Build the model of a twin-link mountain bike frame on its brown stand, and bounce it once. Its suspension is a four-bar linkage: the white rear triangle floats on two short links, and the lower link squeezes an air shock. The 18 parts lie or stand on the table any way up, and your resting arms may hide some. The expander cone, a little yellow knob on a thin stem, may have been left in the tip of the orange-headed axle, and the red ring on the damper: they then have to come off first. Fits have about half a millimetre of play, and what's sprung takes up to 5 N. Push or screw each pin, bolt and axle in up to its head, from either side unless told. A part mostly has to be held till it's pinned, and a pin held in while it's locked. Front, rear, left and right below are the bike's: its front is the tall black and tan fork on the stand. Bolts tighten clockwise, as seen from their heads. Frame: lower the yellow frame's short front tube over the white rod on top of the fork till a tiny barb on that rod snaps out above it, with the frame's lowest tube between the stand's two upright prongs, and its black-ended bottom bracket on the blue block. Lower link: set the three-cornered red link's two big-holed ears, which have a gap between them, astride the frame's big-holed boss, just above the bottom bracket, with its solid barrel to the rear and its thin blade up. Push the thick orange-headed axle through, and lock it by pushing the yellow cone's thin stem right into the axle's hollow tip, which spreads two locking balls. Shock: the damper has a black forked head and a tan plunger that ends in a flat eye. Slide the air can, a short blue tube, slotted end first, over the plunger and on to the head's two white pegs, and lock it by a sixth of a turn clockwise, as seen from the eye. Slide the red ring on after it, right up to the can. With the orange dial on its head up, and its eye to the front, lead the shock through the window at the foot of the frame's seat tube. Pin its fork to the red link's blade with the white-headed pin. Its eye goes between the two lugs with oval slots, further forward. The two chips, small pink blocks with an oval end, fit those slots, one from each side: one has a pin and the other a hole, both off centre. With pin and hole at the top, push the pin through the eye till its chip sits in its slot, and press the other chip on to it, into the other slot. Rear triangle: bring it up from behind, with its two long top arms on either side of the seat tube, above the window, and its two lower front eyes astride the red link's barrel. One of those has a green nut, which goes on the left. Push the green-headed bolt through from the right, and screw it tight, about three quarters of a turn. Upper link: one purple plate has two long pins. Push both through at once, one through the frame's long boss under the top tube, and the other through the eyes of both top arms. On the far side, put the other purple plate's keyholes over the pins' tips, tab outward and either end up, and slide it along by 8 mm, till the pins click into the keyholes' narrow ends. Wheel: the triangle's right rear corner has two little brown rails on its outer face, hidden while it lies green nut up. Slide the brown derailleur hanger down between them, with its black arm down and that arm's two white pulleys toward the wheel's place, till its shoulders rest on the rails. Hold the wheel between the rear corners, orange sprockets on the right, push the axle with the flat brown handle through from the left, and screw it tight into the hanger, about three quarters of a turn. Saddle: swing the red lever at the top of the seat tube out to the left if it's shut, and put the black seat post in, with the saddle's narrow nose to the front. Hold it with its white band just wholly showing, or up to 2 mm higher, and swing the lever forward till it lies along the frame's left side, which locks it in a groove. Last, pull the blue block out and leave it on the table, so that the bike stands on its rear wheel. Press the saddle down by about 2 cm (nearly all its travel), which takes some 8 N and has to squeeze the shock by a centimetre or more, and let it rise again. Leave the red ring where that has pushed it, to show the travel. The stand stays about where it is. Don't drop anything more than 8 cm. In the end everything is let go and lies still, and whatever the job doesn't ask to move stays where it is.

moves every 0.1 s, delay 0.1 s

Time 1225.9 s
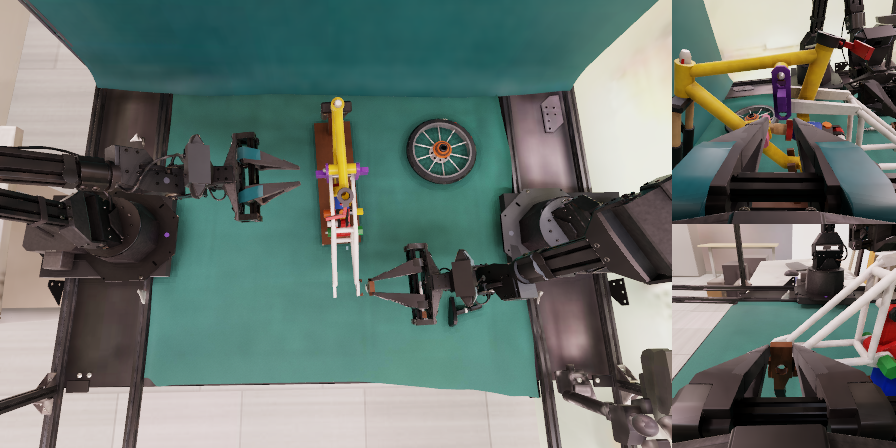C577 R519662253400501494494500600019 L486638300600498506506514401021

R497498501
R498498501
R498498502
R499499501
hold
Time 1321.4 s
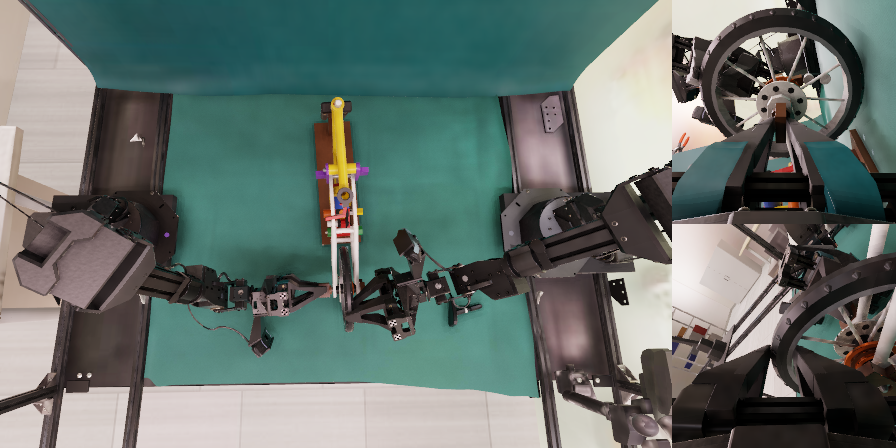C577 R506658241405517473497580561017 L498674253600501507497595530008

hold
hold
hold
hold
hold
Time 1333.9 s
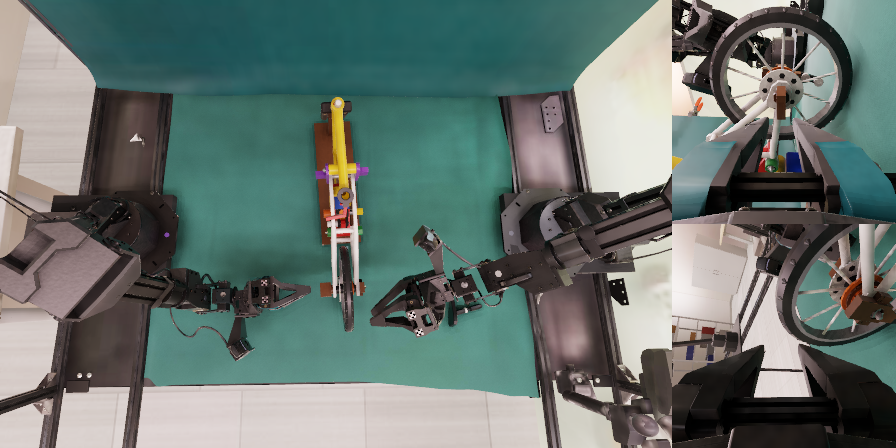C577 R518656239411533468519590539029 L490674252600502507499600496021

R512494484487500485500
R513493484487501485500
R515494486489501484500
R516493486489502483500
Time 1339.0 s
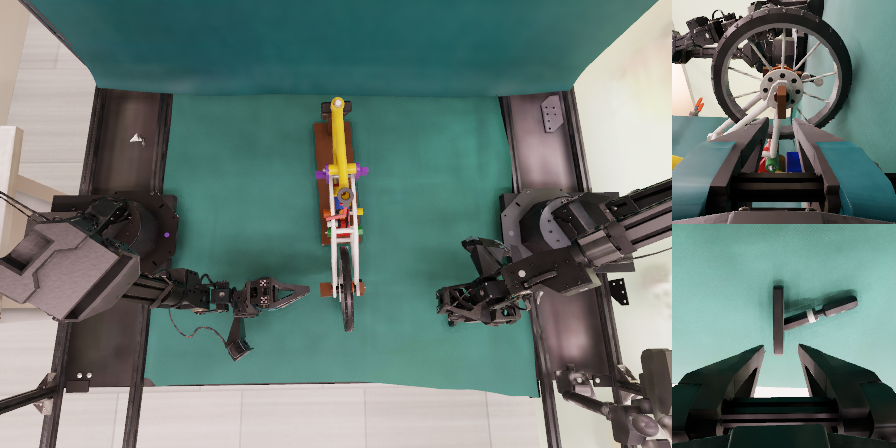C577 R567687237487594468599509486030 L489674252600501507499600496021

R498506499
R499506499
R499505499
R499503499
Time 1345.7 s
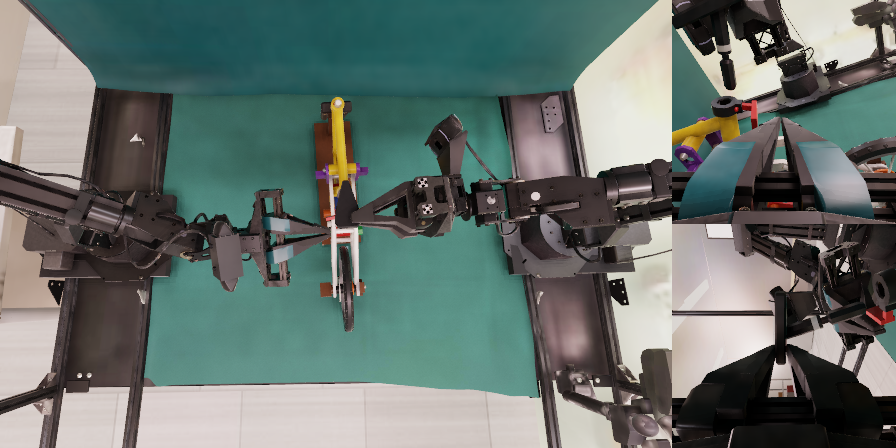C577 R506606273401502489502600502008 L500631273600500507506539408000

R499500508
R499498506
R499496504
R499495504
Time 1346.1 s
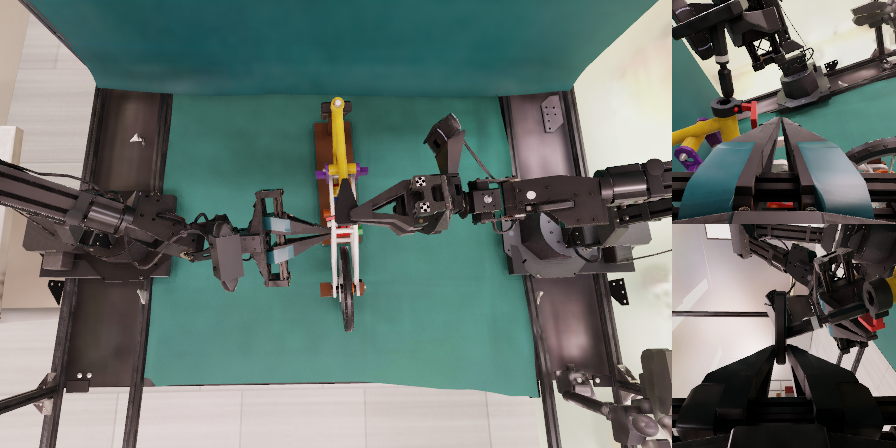C577 R506607274401502489502600503008 L500631273600500507506539408000

R499495503
R499495503
R499496502
R499496502
R499497501
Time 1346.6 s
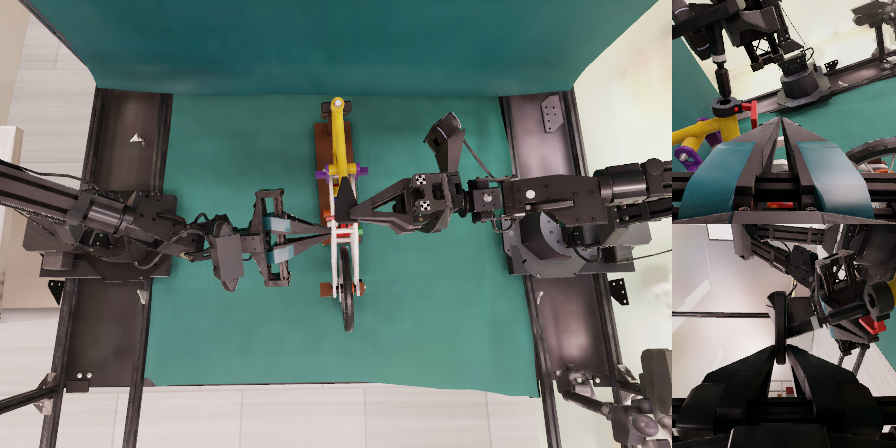C577 R506607275401501490501600503008 L500631273600500507506539408000

R499497501
R500498500
R500498500
R500498500
R500498500
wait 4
R500499501499500501493
R501499501499499502493
R501502501
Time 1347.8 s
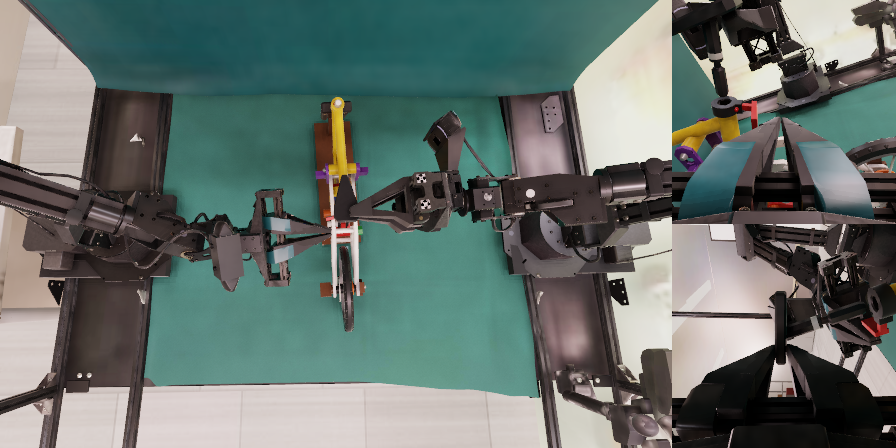C577 R506606275401500490500600504008 L500631273600500507506539408000

R501505502
R501510502
R500512502
R500513503
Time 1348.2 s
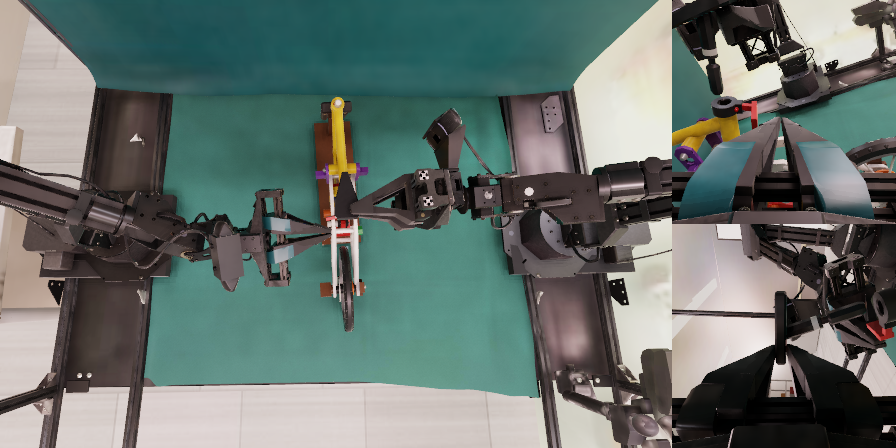C577 R506606276401498489497600504008 L500631273600500507506539408000

R501512502
R501513502
R501513501
R500512502
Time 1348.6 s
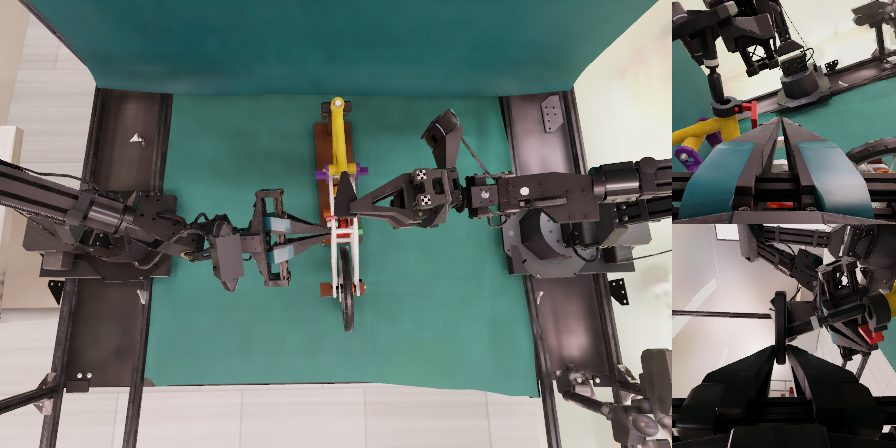C577 R506607277401498489497600504008 L500631273600500507506539408000

R501513503
R500514503
R500515504
R501516505499501497493
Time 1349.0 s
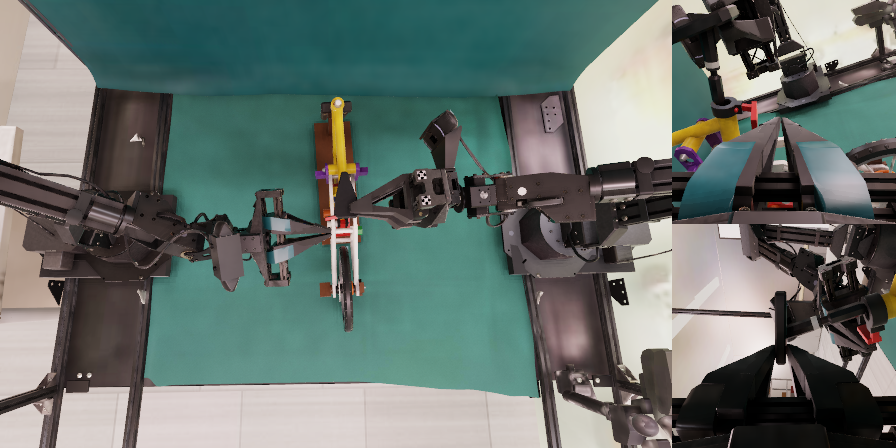C577 R506607277401496488496600504008 L500631273600500507506539408000

R500518505499501497493
R500519506499501496493
R500500500500500500493
hold
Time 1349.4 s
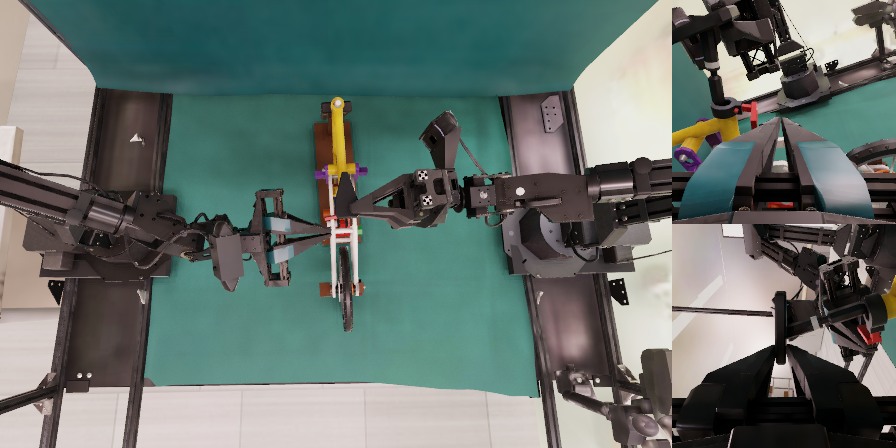C577 R506608277401494488494600504008 L500631273600500507506539408000

hold
R500503500
R500503500
R500502499
R500500499
R500499498
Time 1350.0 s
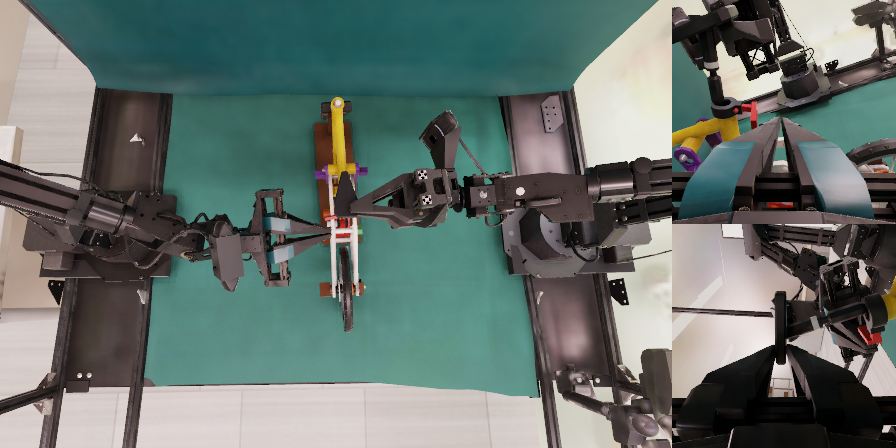C577 R506607277401495488494600504008 L500631273600500507506539408000

R499499497500501498493
R499499497499501497493
R499499496499501496493
R500500496499501497493
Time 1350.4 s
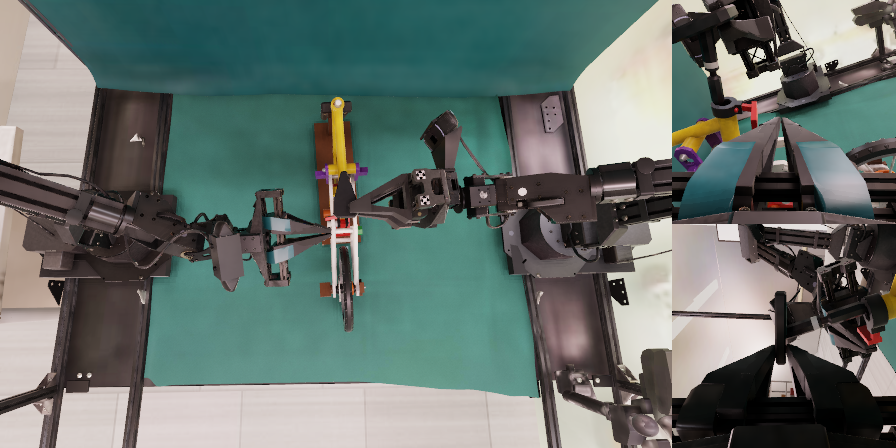C577 R505607277400498490498600503008 L500631273600500507506539408000

R500500495
R500501496
R500500497
R500501497
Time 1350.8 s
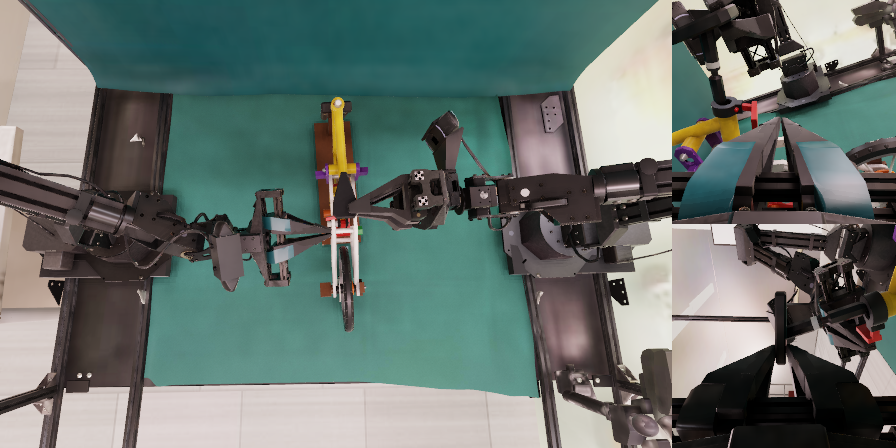C577 R505607277400499491499600503008 L500631273600500507506539408000

R500501497
R500501497
R500501497
R500501498
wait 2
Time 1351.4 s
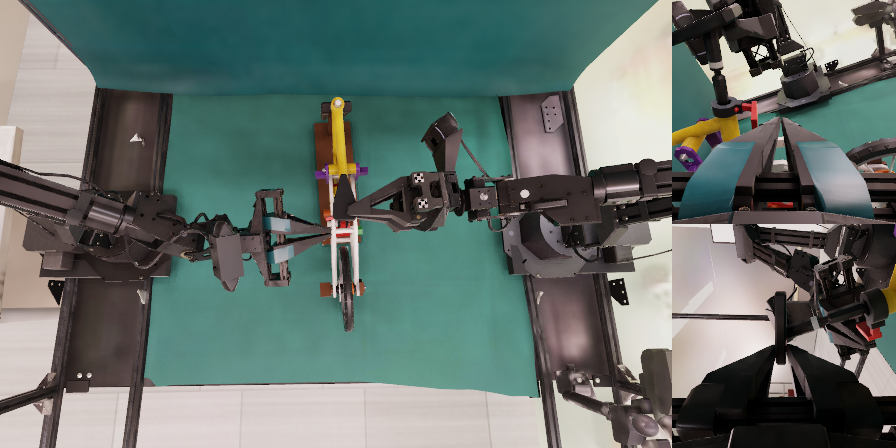C577 R505608276400499491499600503008 L500631273600500507506539408000

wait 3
R501501500
R502502501
R501502501
R501502501
R501503502
R501504503
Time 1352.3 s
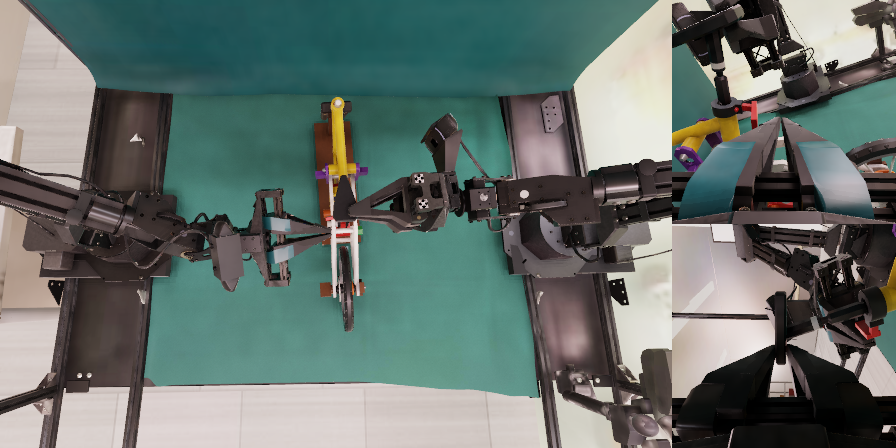C577 R505608276400499490499600503008 L500631273600500507506539408000

R500505503
R500505504
R500506504
R500507505
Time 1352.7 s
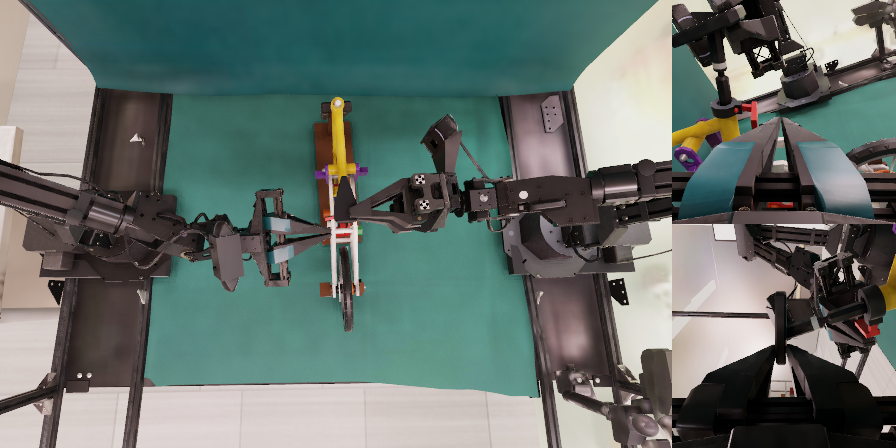C577 R505608275401498490498600503008 L500631273600500507506539408000

R500509506
R500511507
R500512507
R499512508
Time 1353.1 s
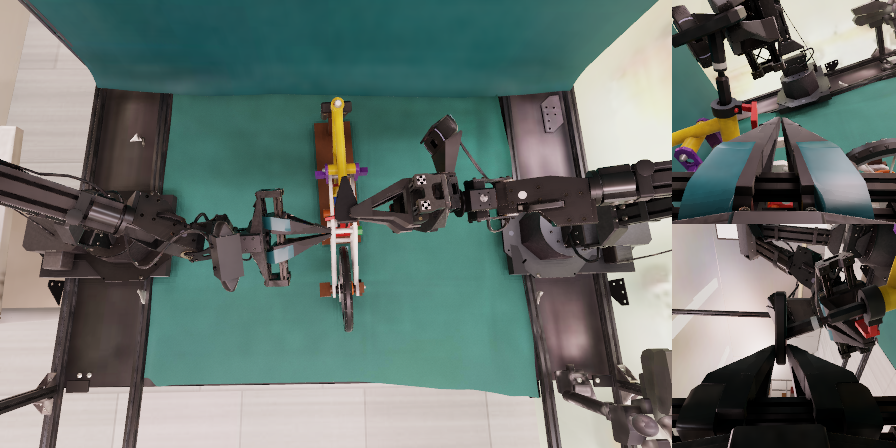C577 R506608275401497489496600503008 L500631273600500507506539408000

R499514508500501497493
R499515509500502497493
R500500500500500500493
R500500500
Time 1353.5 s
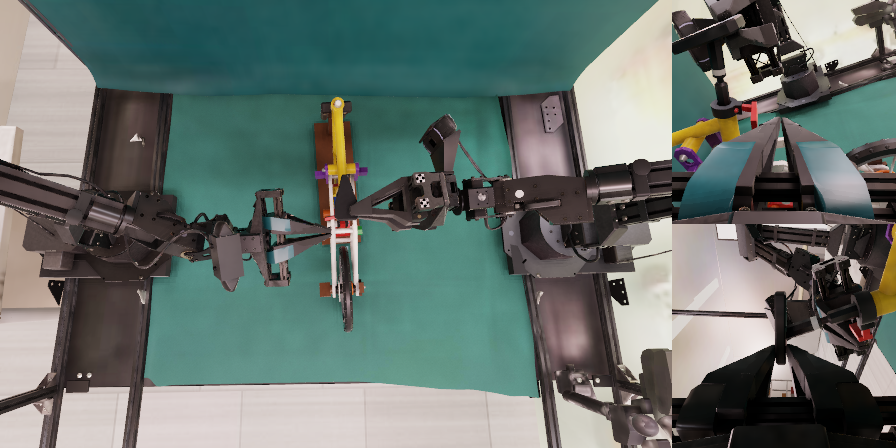C577 R506610277401497489497600503008 L500631273600500507506539408000

R500498499
R500497499
R500498500
hold
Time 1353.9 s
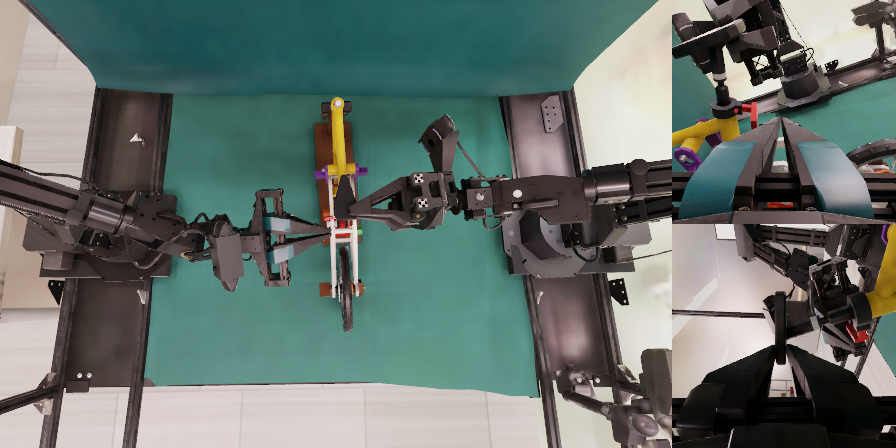C577 R505610277401497489496600504008 L500631273600500507506539408000

R500498500500501500493
R500499502
R499501502500501498493
R500501502
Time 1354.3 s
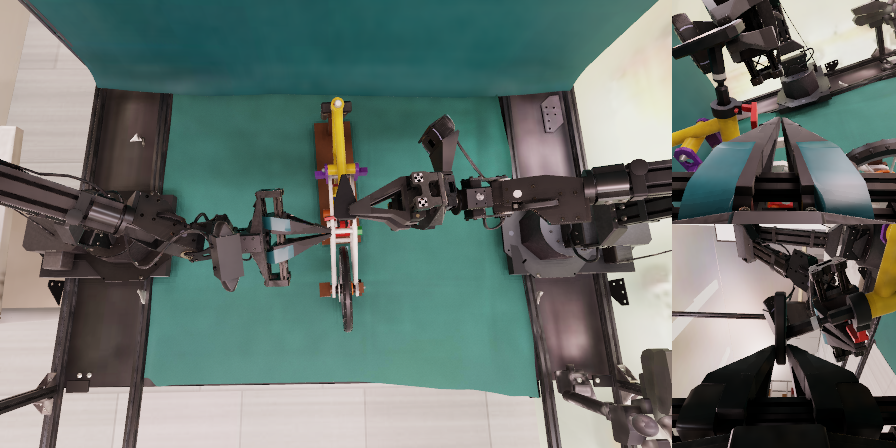C577 R505610277401497490497600503008 L500631273600500507506539408000

R499502503
R499502503
R499503504
R499505504
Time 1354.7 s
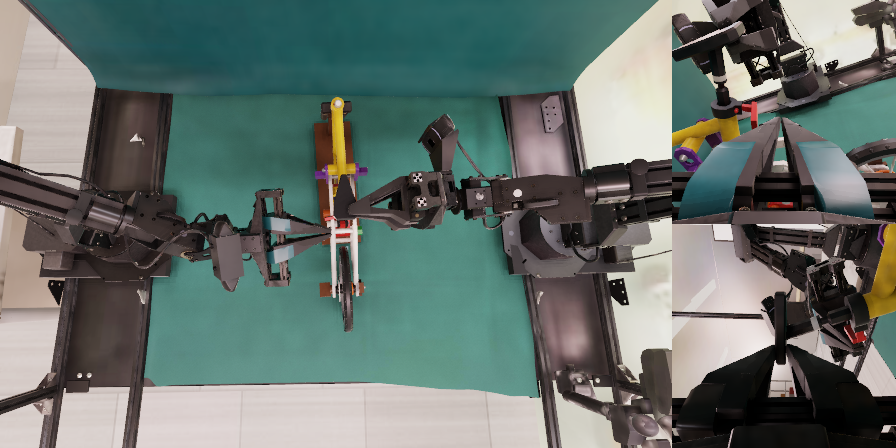C577 R505611277401498489497600503008 L500631273600500507506539408000

R500506504
R500507504
R500509504
R500509505
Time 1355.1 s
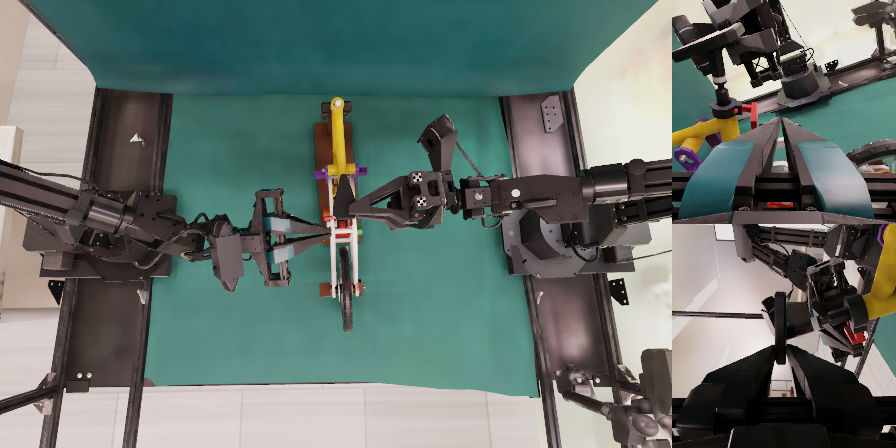C577 R505611277401497489496600503008 L500631273600500507506539408000

R500510505
R500510505
R500509505
R500510505
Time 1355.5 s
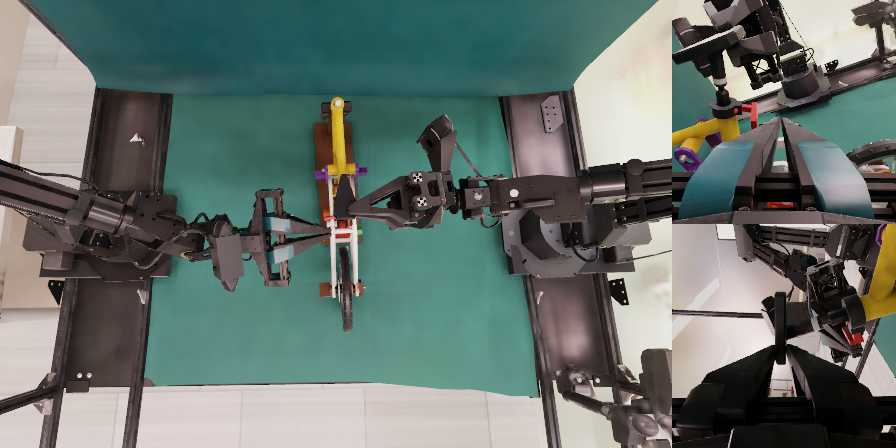C577 R505611277401496489496600503008 L500631273600500507506539408000

R500510505
R500510505500501497493
R500509505500501497493
R500508505
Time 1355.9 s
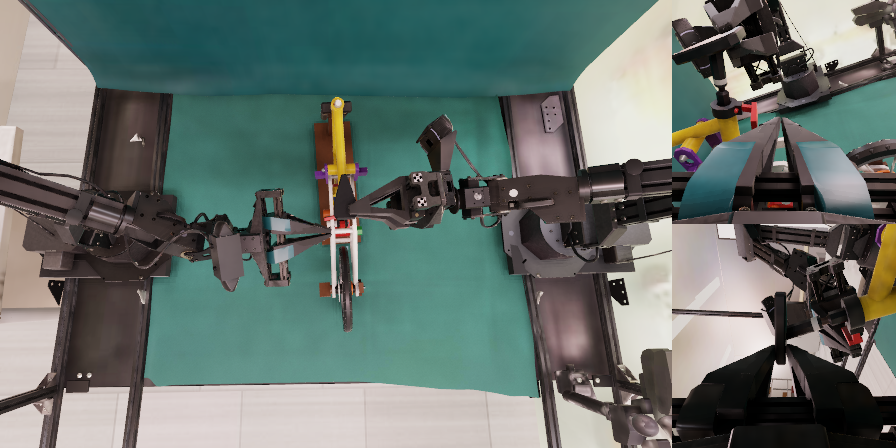C577 R505611277401496488495600504008 L500631273600500507506539408000

R500509505500502497493
R500508505
R500508505
R500508504
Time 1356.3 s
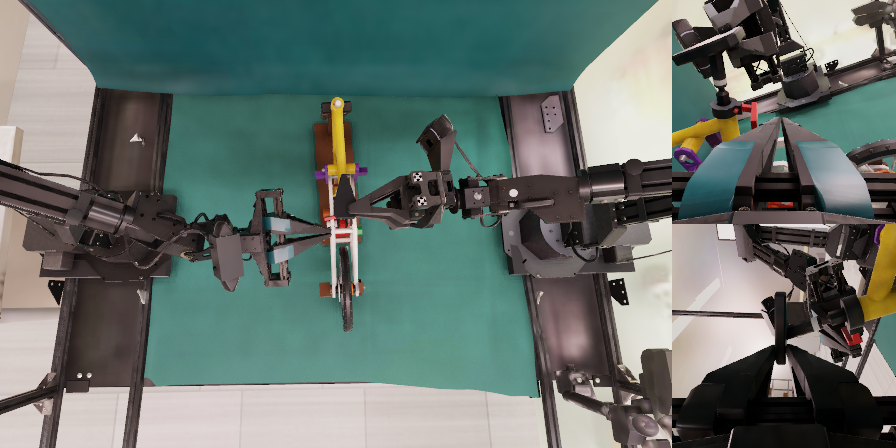C577 R505611277401496489495600503008 L500631273600500507506539408000

R500500500500500500493
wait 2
R500502500
hold
R499502501500501498493
R498501501500501497493
R498502503500502496493
R498503504500502497493
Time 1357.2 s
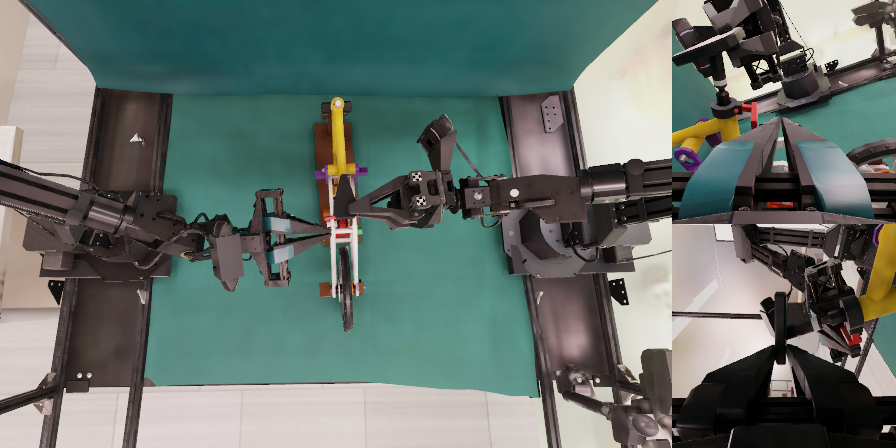C577 R505611277401497489497600503008 L500631273600500507506539408000

R498504504499501498493
R499505504500501499493
R499507503501501499493
R498508504
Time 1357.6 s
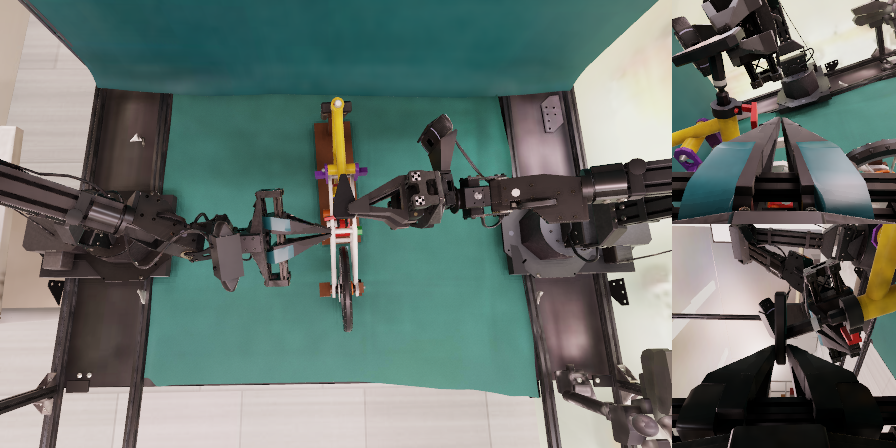C577 R505611278401498490498600502008 L500631273600500507506539408000

R498509505500501497493
R498509505
R499510506500501498493
R499511506
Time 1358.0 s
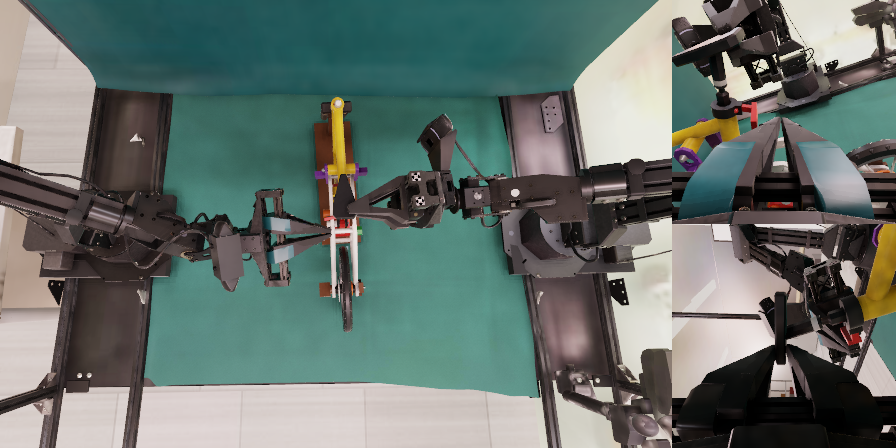C577 R505612277401498489498600503008 L500631273600500507506539408000

R498511506
R498510506
R498511506
R498511507500502497493
